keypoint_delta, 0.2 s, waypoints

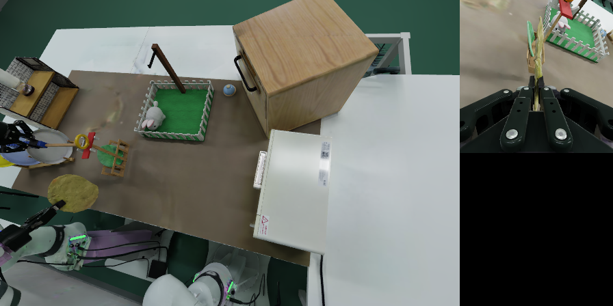R -730 579 53, 25 59 77, 92 -38 0, 7. L -910 556 292, -2 100 0, -8 0 -100, 21. Camera 810, -17 93 34, 98 18 0

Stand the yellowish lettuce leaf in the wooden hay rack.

R502502508506498498493504498 L500500500501500521498500478
